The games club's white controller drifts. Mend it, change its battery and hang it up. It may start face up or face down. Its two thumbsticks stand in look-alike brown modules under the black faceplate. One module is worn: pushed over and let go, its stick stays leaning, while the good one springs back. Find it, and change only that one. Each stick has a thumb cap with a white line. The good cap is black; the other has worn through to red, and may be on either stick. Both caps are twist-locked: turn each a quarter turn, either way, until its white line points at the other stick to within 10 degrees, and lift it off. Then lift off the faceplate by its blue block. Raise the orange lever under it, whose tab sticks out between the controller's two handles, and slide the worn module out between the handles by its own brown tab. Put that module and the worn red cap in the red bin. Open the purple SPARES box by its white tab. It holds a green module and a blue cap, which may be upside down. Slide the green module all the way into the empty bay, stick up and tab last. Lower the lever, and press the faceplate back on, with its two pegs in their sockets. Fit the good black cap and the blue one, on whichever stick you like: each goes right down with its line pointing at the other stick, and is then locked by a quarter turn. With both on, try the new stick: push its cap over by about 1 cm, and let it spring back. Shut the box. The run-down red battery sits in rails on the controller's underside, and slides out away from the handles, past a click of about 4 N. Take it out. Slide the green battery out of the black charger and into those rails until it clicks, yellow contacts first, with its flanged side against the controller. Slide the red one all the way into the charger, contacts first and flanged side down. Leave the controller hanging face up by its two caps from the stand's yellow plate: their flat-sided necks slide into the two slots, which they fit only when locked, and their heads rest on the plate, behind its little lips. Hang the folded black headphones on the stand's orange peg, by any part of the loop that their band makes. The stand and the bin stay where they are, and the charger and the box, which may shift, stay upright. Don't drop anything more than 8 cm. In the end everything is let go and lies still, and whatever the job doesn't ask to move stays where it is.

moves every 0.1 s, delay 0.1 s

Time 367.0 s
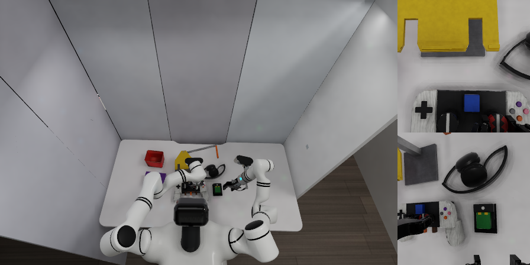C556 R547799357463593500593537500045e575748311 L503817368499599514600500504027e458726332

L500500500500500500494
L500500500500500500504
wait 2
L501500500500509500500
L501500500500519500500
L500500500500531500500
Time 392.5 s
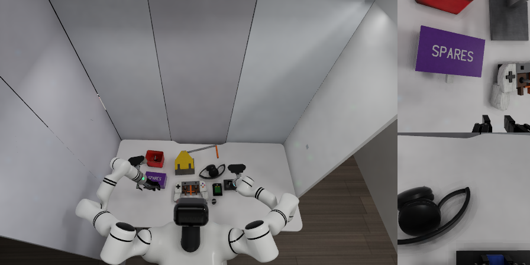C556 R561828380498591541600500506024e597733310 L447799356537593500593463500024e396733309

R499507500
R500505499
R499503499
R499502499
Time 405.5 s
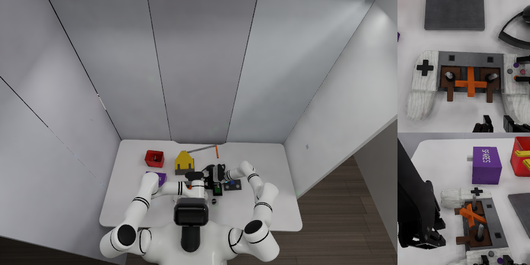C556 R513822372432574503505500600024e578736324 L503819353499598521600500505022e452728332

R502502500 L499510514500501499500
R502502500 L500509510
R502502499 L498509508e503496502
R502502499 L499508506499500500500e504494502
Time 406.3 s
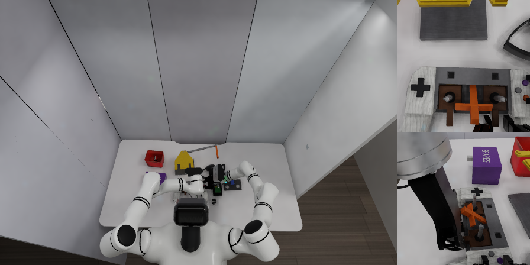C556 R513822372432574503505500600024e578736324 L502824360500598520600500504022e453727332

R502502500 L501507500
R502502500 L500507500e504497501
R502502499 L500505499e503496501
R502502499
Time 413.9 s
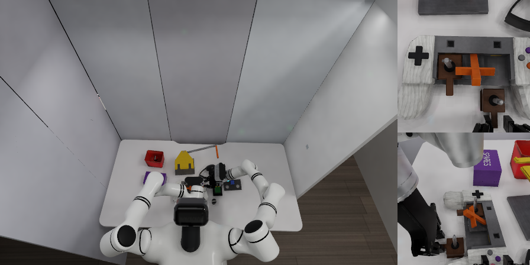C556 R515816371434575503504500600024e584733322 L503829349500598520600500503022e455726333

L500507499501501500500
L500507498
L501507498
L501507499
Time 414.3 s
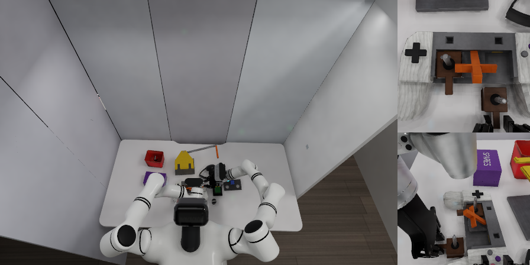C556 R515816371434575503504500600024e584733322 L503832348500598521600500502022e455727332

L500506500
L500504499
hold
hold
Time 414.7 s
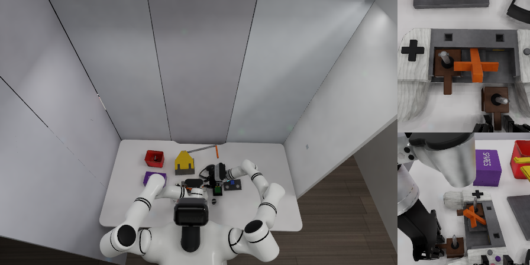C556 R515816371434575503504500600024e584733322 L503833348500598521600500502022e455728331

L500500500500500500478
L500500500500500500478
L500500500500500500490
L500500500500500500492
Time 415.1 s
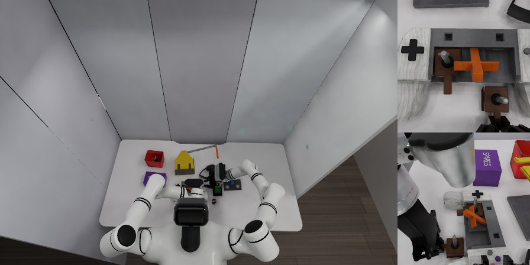C556 R515816371434575503504500600024e584733322 L503834348500598521600500502009e455728331

L500500500500500500492
L500500500500500500492
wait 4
L500491497
L500481495
L501472496
L499467497
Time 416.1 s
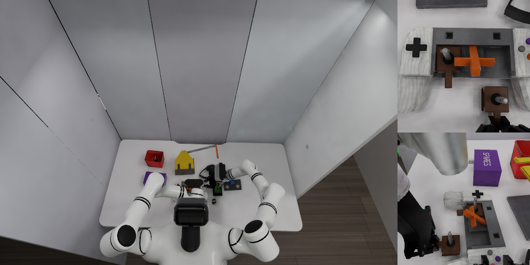C556 R515816371434575503504500600024e584733322 L503829346500598520600499503009e455726333

L495458495501504502492
L491451493501508503492
L486448496503513505492
L481447499504517506492
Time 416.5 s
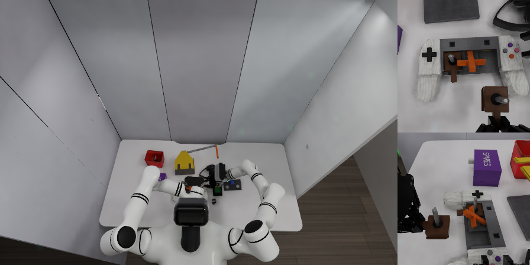C556 R515816371434575503504500600024e584733322 L502814342499598520600501497009e453718336

L473457513504525509492e482474508
L466468527504531512492e475478507
L459479538504534515492
L458483544504537516492
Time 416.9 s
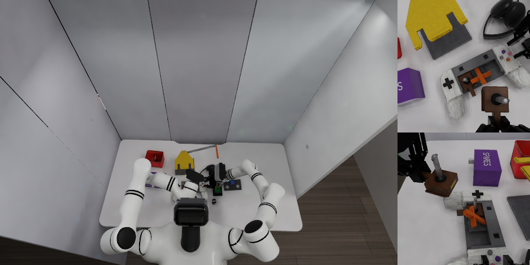C556 R515816371434575503504500600024e584733322 L489796348494596527587518453009e445705340

L456485547504537517492
L456485547503537517492
L457489548502535518492e468488497
L458492549502533518492e472494495
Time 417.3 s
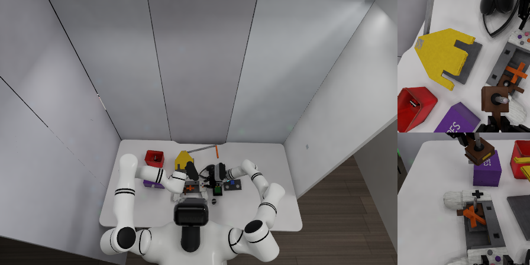C556 R515816371434575503504500600024e584733322 L472791367488592536538538416009e433696341

L459500548501532518492
L461504550500530518492
L462507551500529519492
L464509550500529519492e488516497
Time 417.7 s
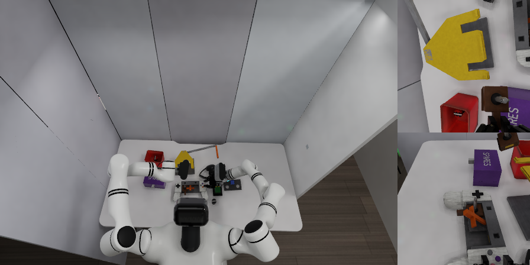C556 R515816371434575503504500600024e584733322 L456791387482588544480541411009e424695339

L465511549498529519492e489523497
L463515547497527520492
L467515545498525519492
L472515543498524518492
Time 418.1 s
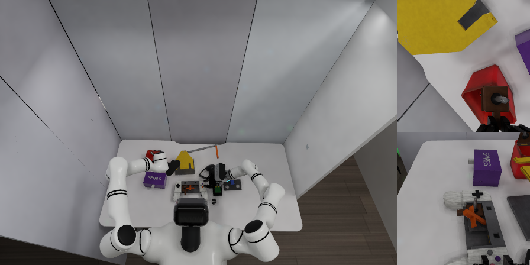C556 R515816371434575503504500600024e584733322 L442795406477584550438527426009e421701338

L483520528498515511492e505531498
L494525514499506504492e505535496
L498533503498502502492
L501532502
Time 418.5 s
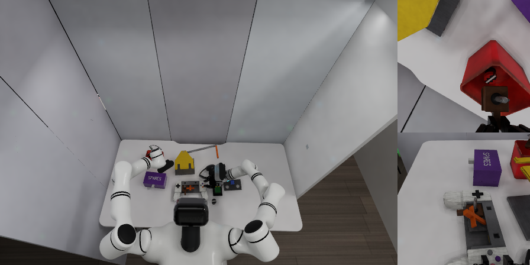C556 R515816371434575503504500600024e584733322 L433804420474580554419512443009e425712338

L505531502
L503531502
L503519500
L505508498e501509497
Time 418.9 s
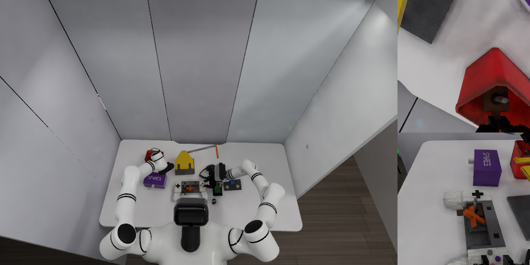C556 R515816371434575503504500600024e584733322 L433815421474580554418512444009e431721337

L502501500e497504498
L497501499
hold
hold
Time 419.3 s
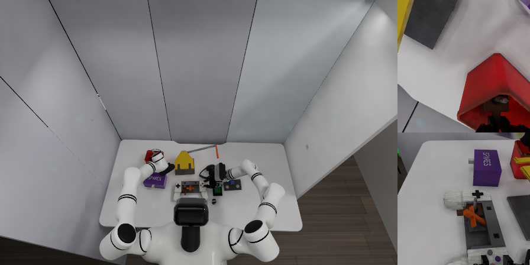C556 R515816371434575503504500600024e584733322 L434816421475580554418512444009e432723336

hold
hold
hold
hold
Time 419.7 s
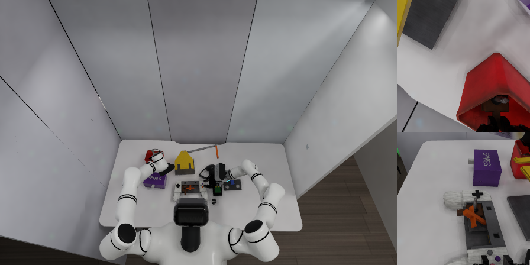C556 R515816371434575503504500600024e584733322 L434816421475580554418512444009e432723336

L500500500500500500514
L501500500500500500514
L501500500500500500511
hold
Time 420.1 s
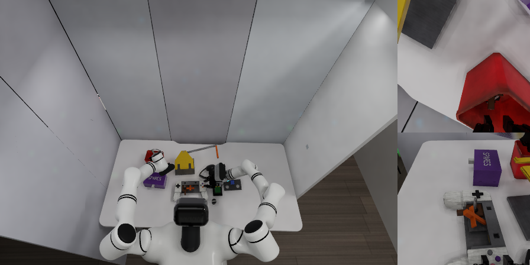C556 R515816371434575503504500600024e584733322 L434816421475580554418512444021e432722336

hold
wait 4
L500486495
L500473490501500499500
L494474477502497498492
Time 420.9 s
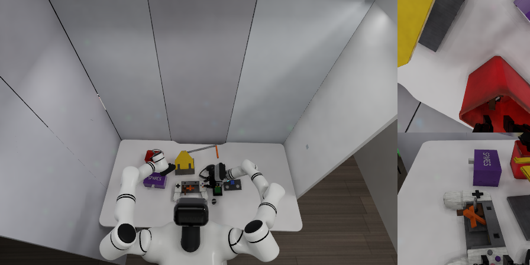C556 R515816371434575503504500600024e584733322 L436813419476581554418513444022e428720336

L489483464502493496492
L492494452502491493488
L492499447504489491492
L493504448505483486490e463519473
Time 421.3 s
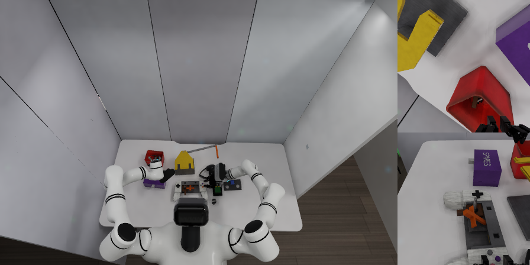C556 R515816371434575503504500600024e584733322 L436807403478581554427524436008e414716333

L494507452505478481495e466527467
L493512455505473476500
L495514457505470473500
L495514460504468472500
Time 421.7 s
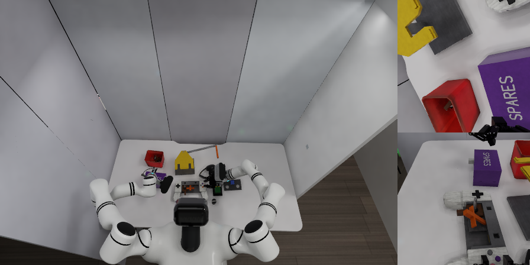C556 R515816371434575503504500600024e584733322 L435810384486582555466548419000e400725320

L497515459503467470500
L499516463502467470500
L499517467501468470500
L500516475500467470500
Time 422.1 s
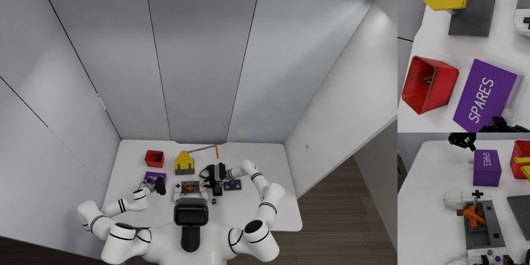C556 R515816371434575503504500600024e584733322 L434815371496583555530553421000e393736299

L500516480499467470500e507523446
L502516485498467470500e513522451
L502519484495466469500
L503516488495469471500
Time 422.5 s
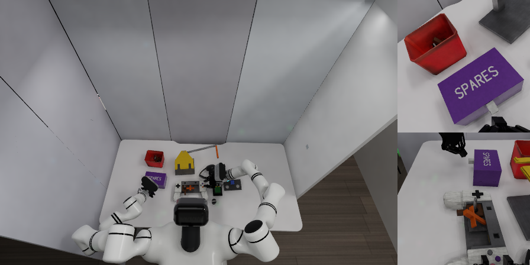C556 R515816371434575503504500600024e584733322 L434819365505584555577532445000e394744281

L503514490496472474500
L503510492497481482500e514510480
L502507494497489489500e511507487
L503503497498494494500
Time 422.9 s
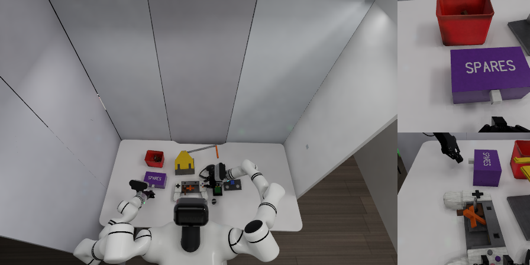C556 R515816371434575503504500600024e584733322 L434825362514584553598496481000e399748270

L502501498
hold
hold
hold
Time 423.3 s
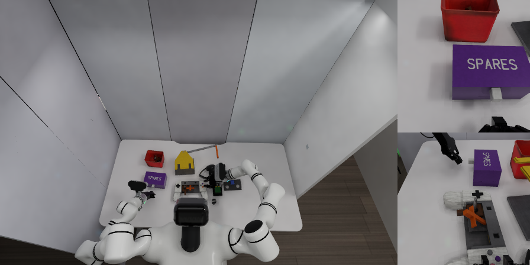C556 R515816371434575503504500600024e584733322 L435825361515584553598493484000e400749270

L502506507
L504513514
L505512516
L506507515
L504500511
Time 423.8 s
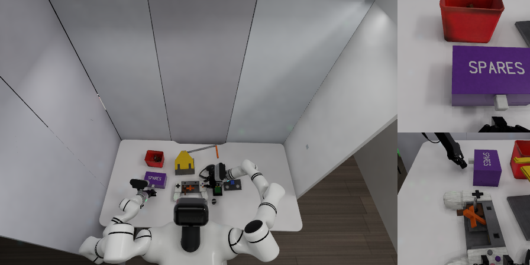C556 R515816371434575503504500600024e584733322 L435830366515584552599493485000e402750273

L503493508
L501491505499500501500
L501489504498500501500
L501488506498501500500
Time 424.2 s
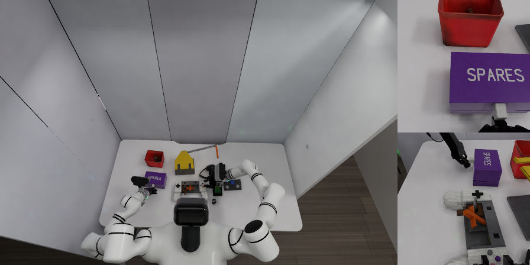C556 R515816371434575503504500600024e584733322 L436828368514585551599493485000e402751277

L501488506498501500500
L500488506e500499510
L501488506498500501500e501500510
L502487507497500500500
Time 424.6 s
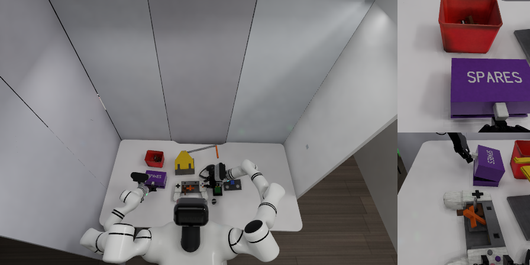C556 R515816371434575503504500600024e584733322 L436824370514586549599493485000e401750281

L504483511497501500500
L502482514496501501500
L502483516496501502500
L501484517496500502500
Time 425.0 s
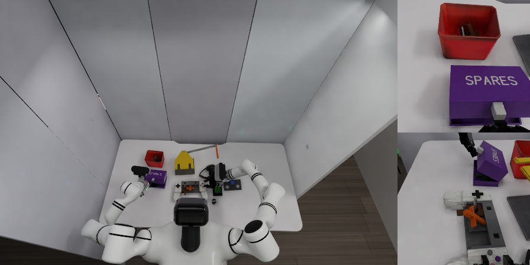C556 R515816371434575503504500600024e584733322 L437817374513589543599492486000e401747291

L501485517495500501500
L502487519495500501500
L502488520496500502500
L503490521496500502500
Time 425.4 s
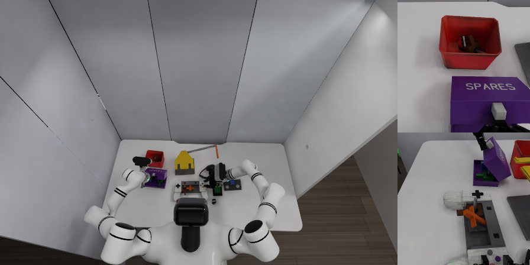C556 R515816371434575503504500600024e584733322 L437812380511592536599493487000e402743305

L502491522496500502500
L503492523496501502500
L503494523495501501500
L503496522496500501500
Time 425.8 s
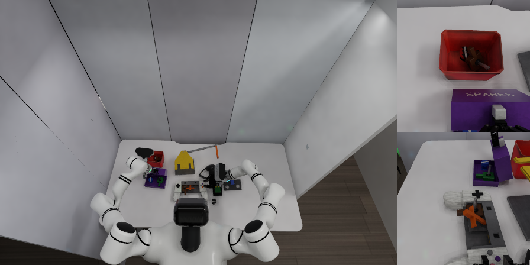C556 R515816371434575503504500600024e584733322 L438810389509595530599495487000e408737317

L503497521496500501500e522488524
L505499518
L506502514
L503497502
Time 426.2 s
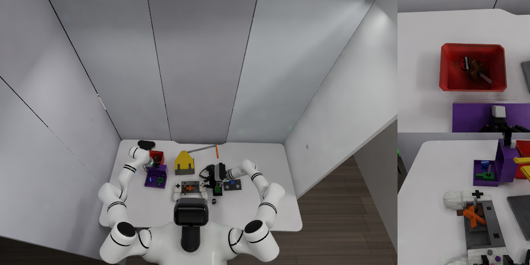C556 R515816371434575503504500600024e584733322 L438810396507597525599496488000e414733325

L502490491
L497491479500499502500
L493494471499499504500
L492501461497500504514
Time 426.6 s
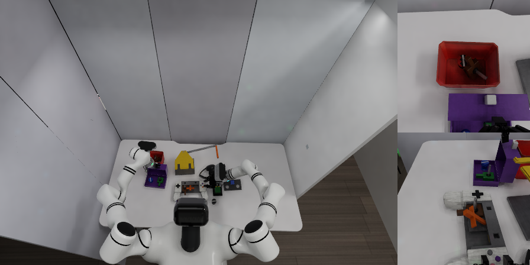C556 R515816371434575503504500600024e584733322 L440807393507596526599496488000e413733324

L491505457496499504508
L491510459495499502512
L493511466495500501506
L496509477496500501508
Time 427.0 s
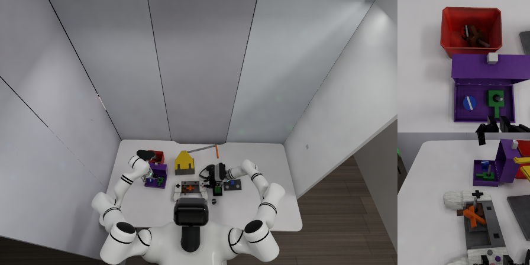C556 R515816371434575503504500600024e584733322 L437808377503598521599500489010e408738316

L498505486
L500502493
L499502497
hold
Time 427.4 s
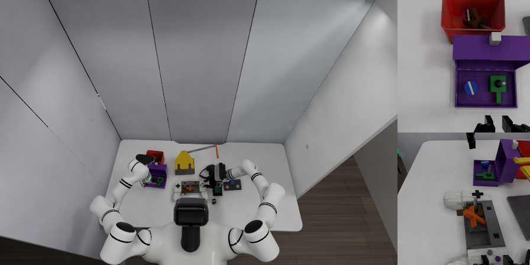C556 R515816371434575503504500600024e584733322 L436810370502598518599500489017e406740313

hold
L503507499
L506512498
L512523497501500499500
L517531497502500499500
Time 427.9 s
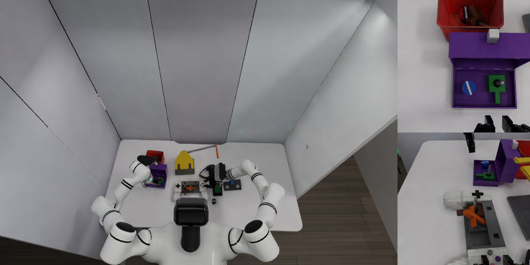C556 R515816371434575503504500600024e584733322 L437812370502598518599500489017e407741312

L515527495
L511517497501500500500
L504508499
L502503499
